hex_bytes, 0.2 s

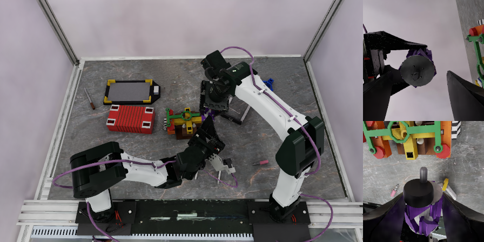R 71 764 482, -24 93 29, 97 25 -2, 47. L 64 766 431, 54 11 83, -28 96 5, 71. Camera 956, -3 86 50, 100 3 0

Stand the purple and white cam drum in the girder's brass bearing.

80C7FC8147F07FA80C93680080B84E7FE7EA80C25D
